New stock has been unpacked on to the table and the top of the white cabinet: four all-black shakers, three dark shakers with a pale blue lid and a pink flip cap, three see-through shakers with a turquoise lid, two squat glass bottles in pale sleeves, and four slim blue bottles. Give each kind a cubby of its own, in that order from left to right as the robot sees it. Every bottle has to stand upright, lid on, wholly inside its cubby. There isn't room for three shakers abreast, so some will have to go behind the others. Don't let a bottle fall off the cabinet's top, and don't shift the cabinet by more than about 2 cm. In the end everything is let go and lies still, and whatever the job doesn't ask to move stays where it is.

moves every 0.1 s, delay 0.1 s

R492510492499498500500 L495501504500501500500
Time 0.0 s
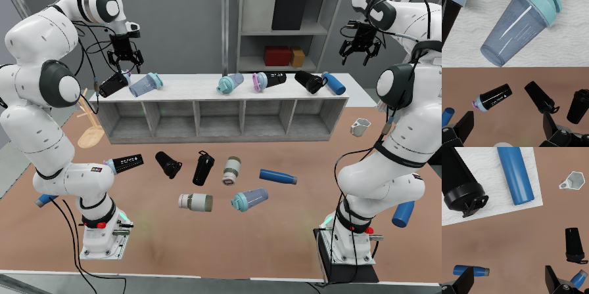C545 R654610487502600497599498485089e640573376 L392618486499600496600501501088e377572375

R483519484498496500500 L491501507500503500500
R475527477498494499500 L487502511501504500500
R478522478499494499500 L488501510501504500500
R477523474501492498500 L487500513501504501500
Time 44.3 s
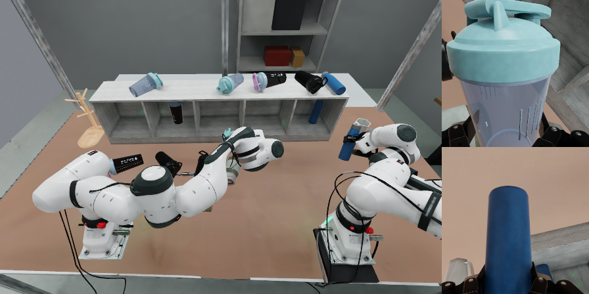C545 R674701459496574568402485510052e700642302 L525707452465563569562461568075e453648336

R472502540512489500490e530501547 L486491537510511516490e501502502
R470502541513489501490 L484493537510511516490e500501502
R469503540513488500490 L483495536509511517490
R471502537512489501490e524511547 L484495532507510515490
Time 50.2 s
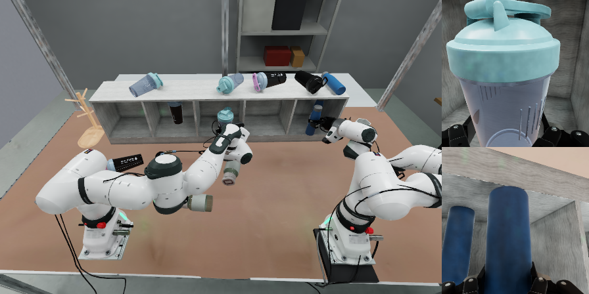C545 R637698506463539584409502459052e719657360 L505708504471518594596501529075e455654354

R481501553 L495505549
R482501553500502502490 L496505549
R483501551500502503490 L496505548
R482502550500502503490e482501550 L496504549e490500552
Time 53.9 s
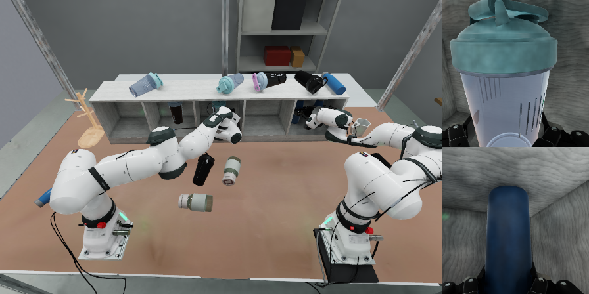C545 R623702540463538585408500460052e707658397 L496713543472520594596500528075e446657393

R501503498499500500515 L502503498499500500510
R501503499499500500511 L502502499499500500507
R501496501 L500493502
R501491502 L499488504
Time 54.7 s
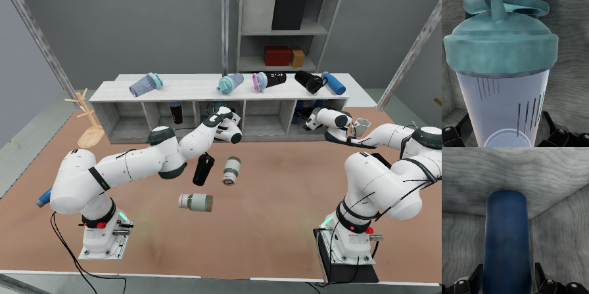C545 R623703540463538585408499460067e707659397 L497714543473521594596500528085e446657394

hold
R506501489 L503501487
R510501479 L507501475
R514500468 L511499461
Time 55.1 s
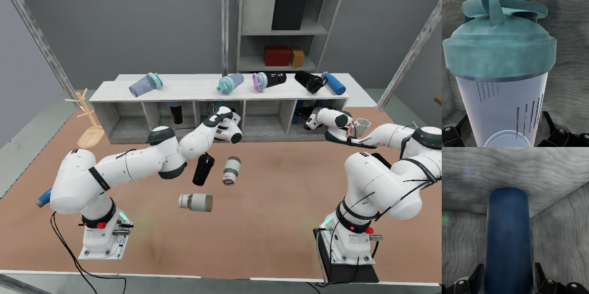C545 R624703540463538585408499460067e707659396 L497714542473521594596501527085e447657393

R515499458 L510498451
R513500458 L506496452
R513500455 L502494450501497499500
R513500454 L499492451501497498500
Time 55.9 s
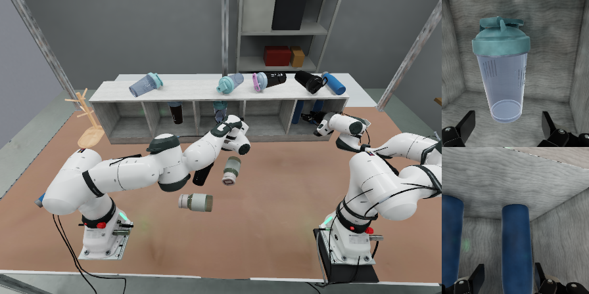C545 R633699522463537585408498461067e716657377 L508712519475521594597503525085e454650373

R511500454 L499493452502497498500
R509501460 L497495458502497498500
R511501457 L497495456500498499500
R512501454e506486455 L497495455499498500500
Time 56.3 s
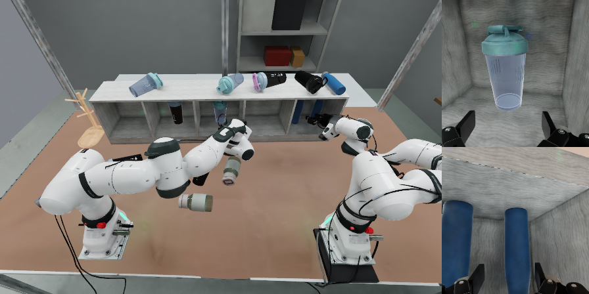C545 R637697512463536586408499461067e718656366 L511710507474520594597503526085e455647364

R513501451e504486452 L497495453498498500500
R512497447495498496500 L487490455494501505500
R511493445492497493500 L476486458490504509500
R506494452490497492500 L470486466489504511500
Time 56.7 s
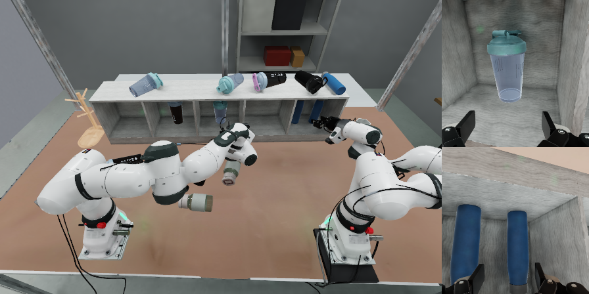C545 R642695501463536585408500460067e719652354 L513707496475521594597506525085e455641356

R499483454487498491500 L458481467485507513500
R492473454485500491500 L449477465483510515500
R485468459485502493500e466385483 L445478464483512515500
R481471463485505494500 L444482460483512513500
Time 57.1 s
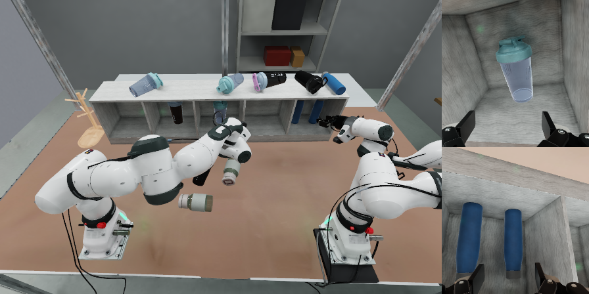C545 R643684491463543582409500459067e717635345 L505699490478527594596522516085e451627348

R481479467485506496500 L448489459484511512500
R480482473486509499500 L451493459484511512500
R479482479487510501500 L453495460484512513500
R482485483489510502500 L459497463486511511500
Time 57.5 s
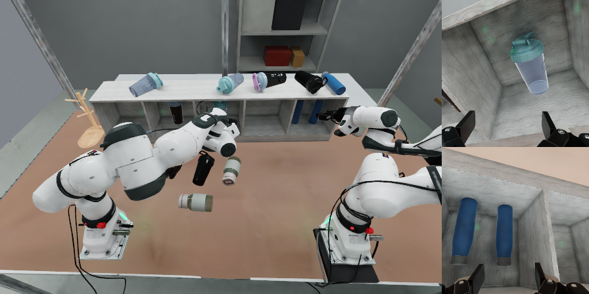C545 R636671484467552579407499462067e707610341 L492691483483536592593536503085e442610341

R482485487489511502500 L458498462485512512500e458452486
R482485490490512502500 L458499461484514513500
R485490492491511502500 L465502465486512511500
R482489493491513503500 L464505463486513511500
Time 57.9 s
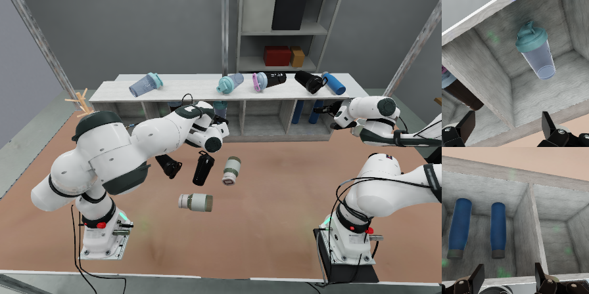C545 R629662481471556577405494470067e697598337 L480687477488544589587547489085e432598337

R478486495491514504500 L464507462485514512500
R482488496492512504500e478482496 L471508466487512510500
R478485497492513504500e480483499 L474511467487512510500
R476485499492515505500 L476513467486513510500
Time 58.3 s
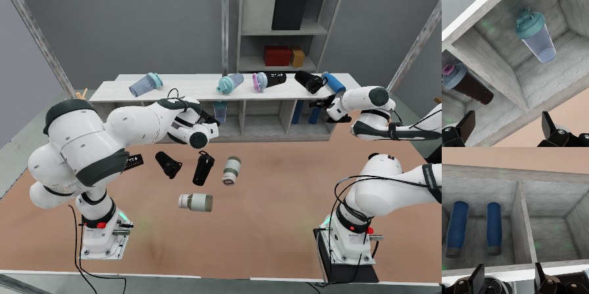C545 R621655480477561576403489479067e691592335 L470684471491551585579556475085e421588336

R473483500492516505500 L477512469487513510500
R468481502491516506500 L477514469487513510500
R465480506491517506500 L478516469487514510500
R464479510492516506500 L479517469487514510500
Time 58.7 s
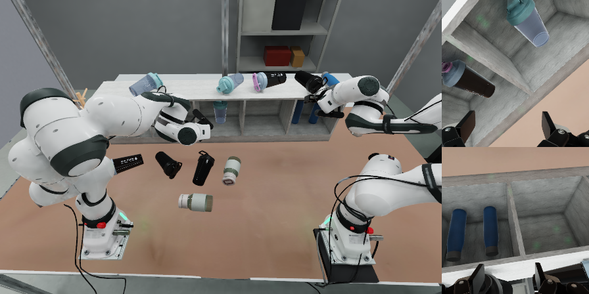C545 R613649478483565574402483493067e687589335 L463684465494558581569561461085e410581338

R460479514492517506500 L480518471487514510500
R457481516491517506500 L481518472488514511500
R458482517491517505500 L483518473489514510500
R455484519491517505500 L484519473489514510500
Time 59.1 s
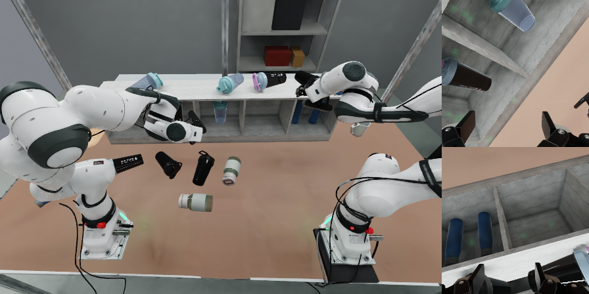C545 R602642478489570570403477508067e682584342 L456686460496566575556564447085e401576339

R454486521491517505500 L484519474489514510500
R455487521492517505500 L484518475489513509500
R455489523492516504500 L484519476489513509500
R454490524491516504500 L485520476489513509500
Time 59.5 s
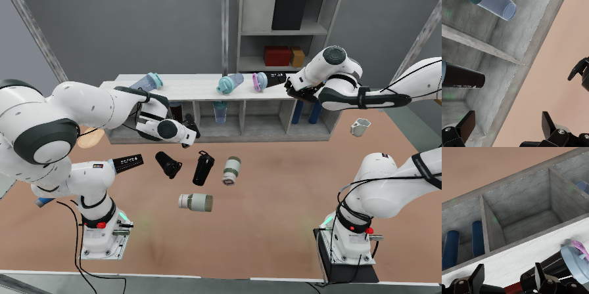C545 R589638481493576565406473522067e672578351 L450689456498571570541564436085e394574339

R455491525491515504500 L486520477489513509500
R454492527492515505500 L486521477489513509500
R454493530492514505500 L487522478489514509500
R457495530492514505500 L487522479489514509500
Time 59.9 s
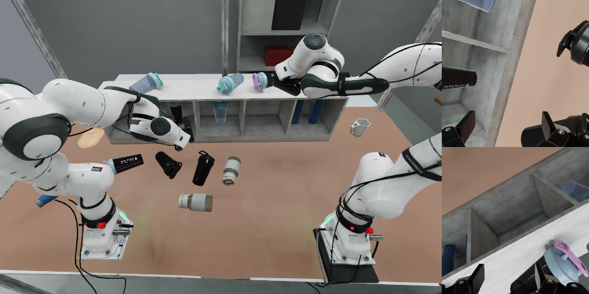C545 R575635485495582558411470534067e658573359 L444692453498577564526562426085e389573340

R458495533493513504500 L487522480489515509500
R458495534493512504500 L487523480489515509500
R461495532494510503500 L489522481489514508500
R461494534494508503500 L489523482489516508500
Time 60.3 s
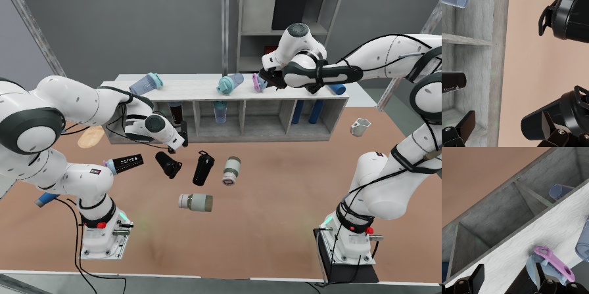C545 R562635492493586550417467545067e643571366 L438696451497582557508558419085e385572342

R461494535494507503500 L489523482488517509500
R469494531496506502500 L492521484490515507500
R468493533496505502500 L492522484489515508500
R466493533495505503500 L491522485489516508500
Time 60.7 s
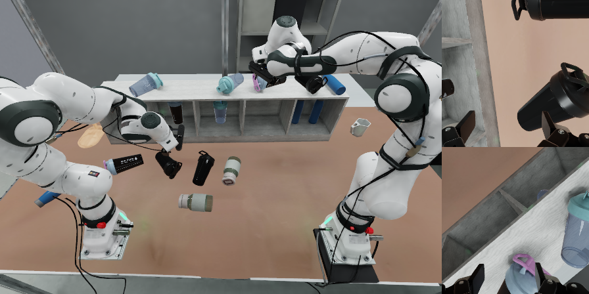C545 R551634498490589544421466551067e627573371 L433700450497586550490550414085e381571346

R472493531496504502500 L493520486490514507500
R472493536497504503500 L492520487490514507500
R469495538496503504500 L492520487489515508500
R470495535496502504500 L493519487490514507500
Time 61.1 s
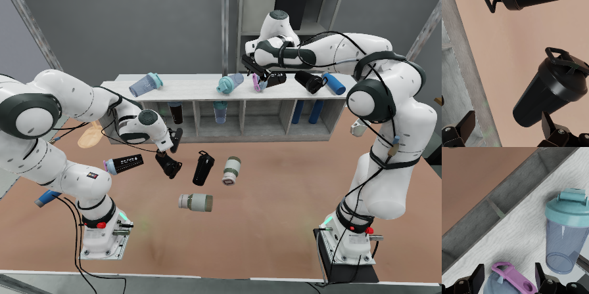C545 R542633505485591539425464555067e614577377 L429704449497590543473541413085e379570350

R470496536497501504500e464530537 L494518488490514507500
R470497534497501505500e470531538 L495517488491513507500
R473497531497500505500 L496515489491512506500
R478497528497500505500 L498513489492510505500
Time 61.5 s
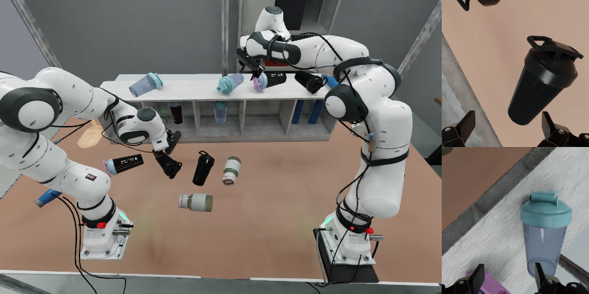C545 R533632513478591535427461556067e605583385 L426707448496593537459532415085e378570354

R481498524497500505500 L499512491492509505500
R483500520498499505500 L501511492493508504500
R486502517498499505500 L502510493494508504500
R488502515498499505500 L503508494494507503500
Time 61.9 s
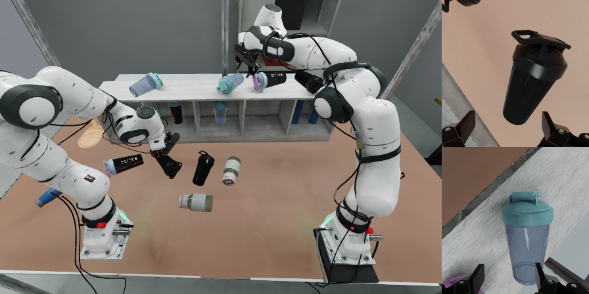C545 R528632518471590532429458556067e602589392 L423709447496595532450525417085e377570356

R490502513498499504500 L504508494494506503500
R491502512498499504500 L504507494494506503500
R490503511498499504500 L504508495495506503500
R492503510498499503500 L504507495496505503500
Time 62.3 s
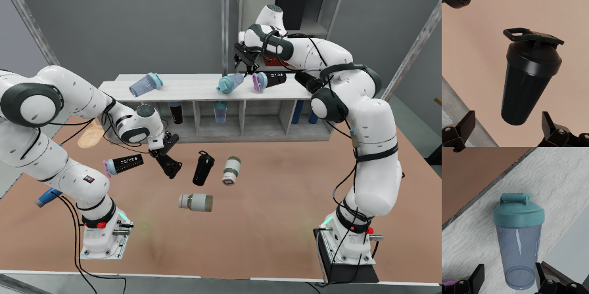C545 R526632521466589530430455555067e602591395 L422710447495596529445521419085e376570357

R494503508 L505506494496503502500
R496502507 L506506494497502502500
R497502506 L506505494497501501500
R497502505 L506504494497501501500
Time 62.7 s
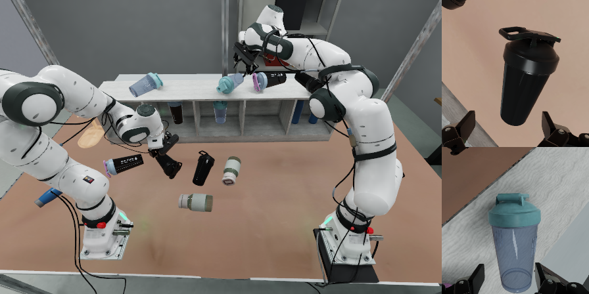C545 R525632522463589529431454555067e601593397 L422711447495596527442520421085e377570358

R498502504 L506504495
R499502504 L506504496
R500501503 L504503498
L502502499
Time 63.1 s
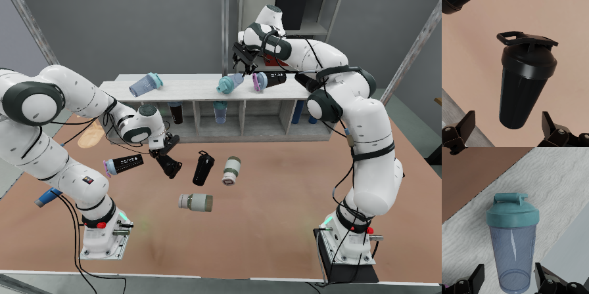C545 R524633523463589528430454555067e601594398 L423712446494597525442518421085e377570359

hold
hold
hold
hold
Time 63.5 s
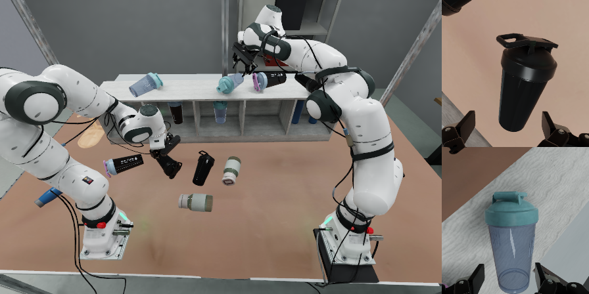C545 R524633524464589528430454555067e600595399 L424712446494597525442517421085e377570360

hold
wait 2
R500500498
R500500498
R500500498
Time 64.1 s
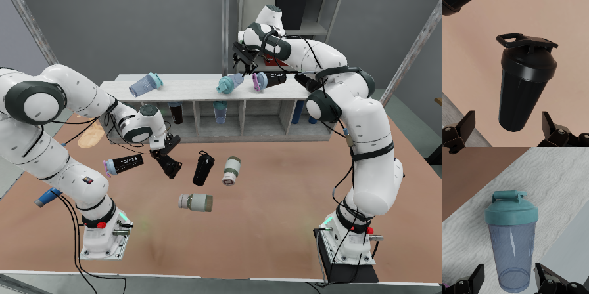C545 R524633524464589528431454556067e600595399 L424712446494597525442517421085e377570360

R497506499500500500522 L498501500498504502500
R494511501500500500522 L496503500496508503500
R492517503501500500522 L496504501494511504500
R491521506501500500509 L497505502492511504500
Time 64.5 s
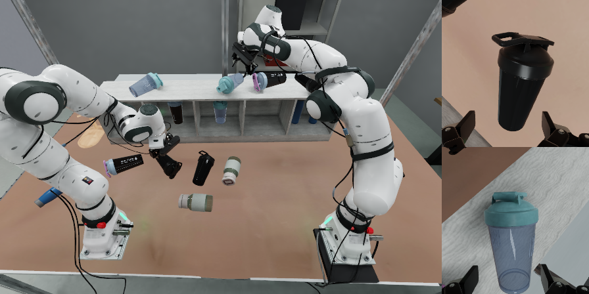C545 R523633523464589528431454556084e600595399 L423712446494597523437514423085e377570360

R490523508 L499506502492511504500
R489523510 L500507503492511504500
R489523510 L501510503492510503500
R488522510 L501513503492509503500
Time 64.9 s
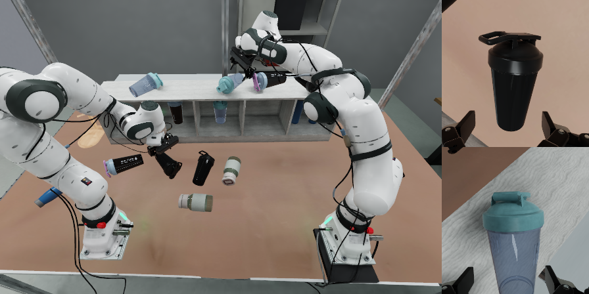C545 R521639524464589527430455556089e598597400 L421713446492598516428506430085e377570362

R488521510 L500526505495506502500
R488520511 L499538507497503501500
R490514509 L500534506
R490512510 L499537509
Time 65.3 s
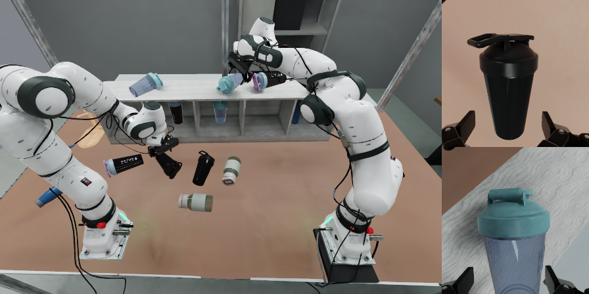C545 R519646526465590527431456557089e597599401 L421718445491599511425500434085e380571367

R490510510 L497535511
R490510510502499502500 L496533512
R491507510502499502500 L497525510
R492507510503499502500 L499522509
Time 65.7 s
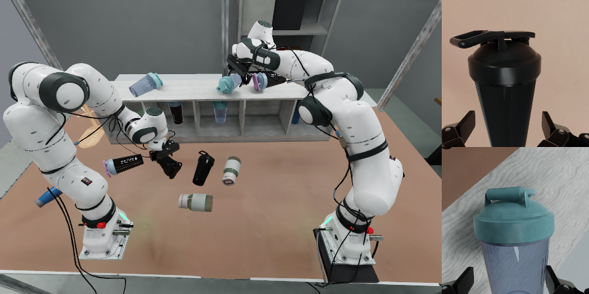C545 R518649526465590527431456557089e596601402 L420727446491599509423499436085e384573376

R493507510503499501500 L500519508
R493507510 L500518507
R494507509 L500517506
R494507509 L500517506
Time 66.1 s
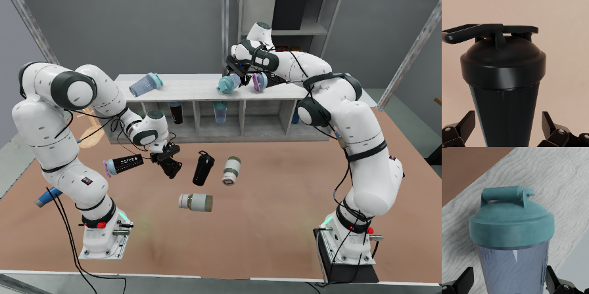C545 R517650527465589528431455557089e595602402 L420731447490599509423498436085e386575381

R494508509 L500516506
R494509509 L500516505
R494510509 L501515505
R495510508 L501512504
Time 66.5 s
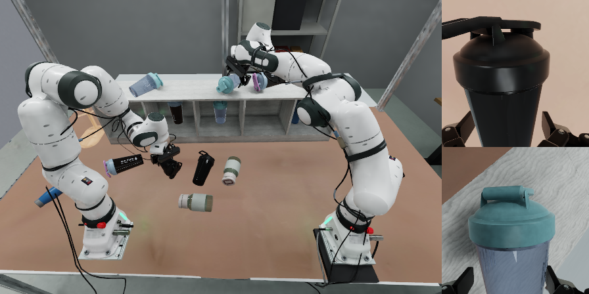C545 R517650527465589528431455556089e595602403 L419735448490599510423498436085e388576385

R496509507 L502509504
R496509507 L502507503
R497509507 L502505503
R497509507 L502505502
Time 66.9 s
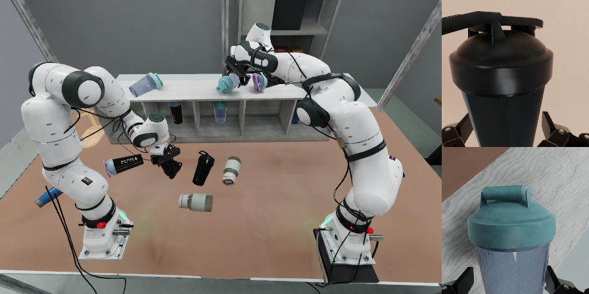C545 R516650528464589529431454556089e595603403 L419736449490599509423498436085e389577386

R498508506 L502505502
R499507504 L501505501
R502505503 L500504500
R503504501 L500502500
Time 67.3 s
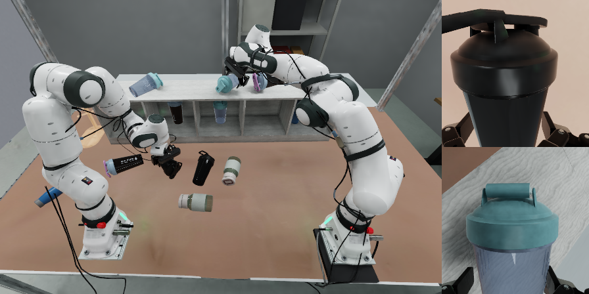C545 R515652529463588529432453556089e594604404 L420737449491599511424500435085e389578387

R503502499
R501498497 L501499500
R500496496 L502498500
R499495496 L502498500
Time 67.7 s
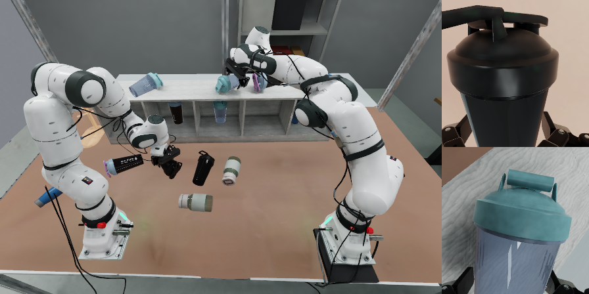C545 R516654530464588529431453555089e594605405 L419738449491599511424500435085e389578388

R499495496
R499495496
R499495496
R500496497
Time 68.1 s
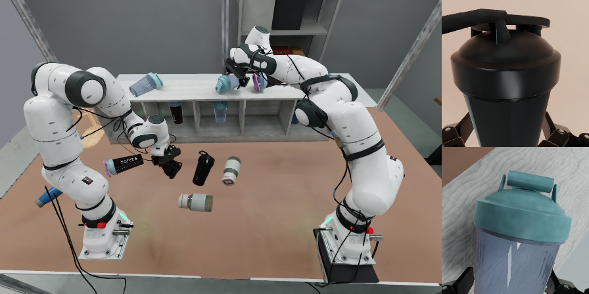C545 R515654530464589529431454555089e594605405 L420738449491599511424501435085e389578388

R500496498
R501497499
R502498500
R502499500
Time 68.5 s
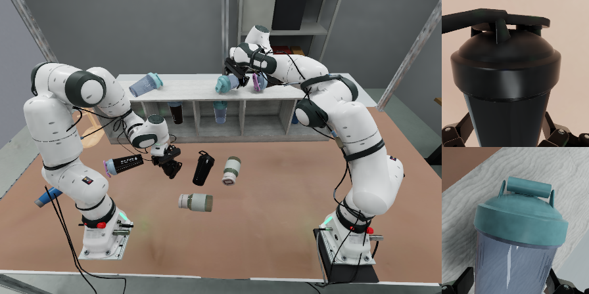C545 R515653529463588529430453555089e594605405 L420738449491599511424501435085e389578388

R502501500
R502501500
R502502500
R502502500
R502502500
R502502500
R502502500
R502501500
hold
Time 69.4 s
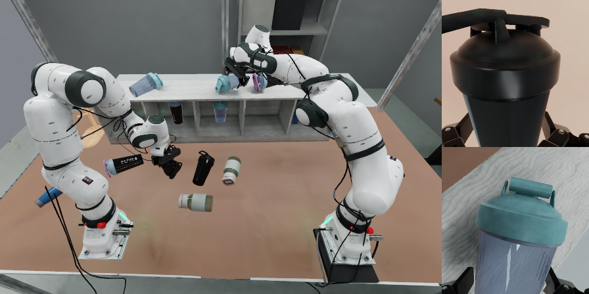C545 R515652529463588529430453555089e595604404 L420738449491599511424500435085e389578388

hold
hold
hold
hold
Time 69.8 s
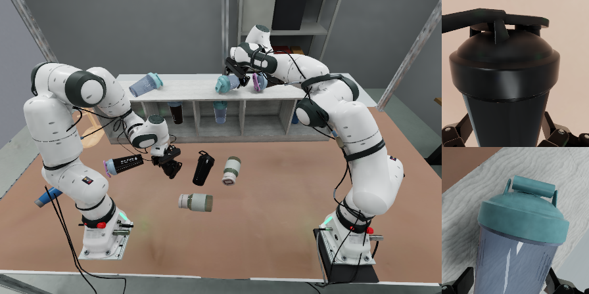C545 R516652529464589529430454555089e595604404 L420737449491599511424500435085e389578388

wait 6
R505486495
R512471491
R519454485499502500500
R524441480497503501500
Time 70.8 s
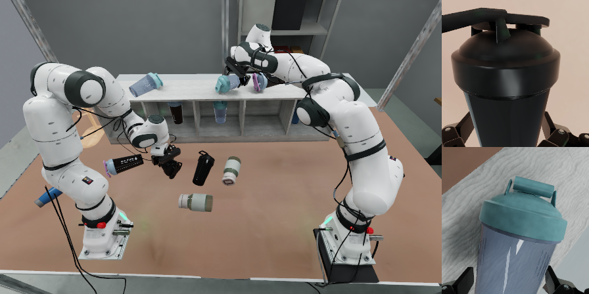C545 R517650529464589530430453555089e595602403 L420737449491599511424500435085e389578388

R526443474494510500500
R525451472491516498500
R523465471489520497500
R519475471489522496500
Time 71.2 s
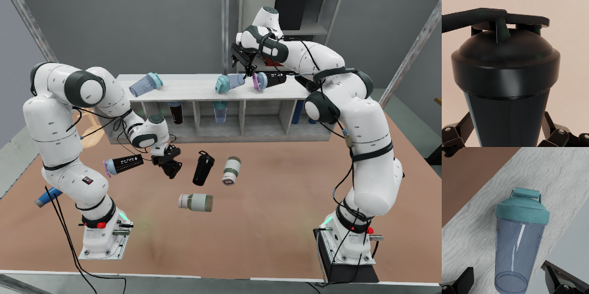C545 R525634522468591528437458565089e599595398 L420737449491599511424500435085e389578388

R518483472490523495500
R517487473491523494500
R517491473492523494500
R516493473492522494500
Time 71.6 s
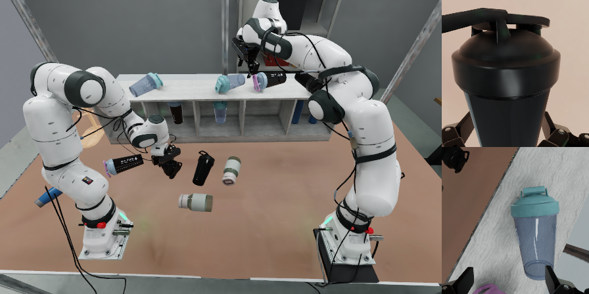C545 R531629513480595524454469583089e600592394 L420737449491599511424500435085e389578388

R511495481495516496500
R510497483495515496500
R510498484496515497500
R510499484496515497500e503495495
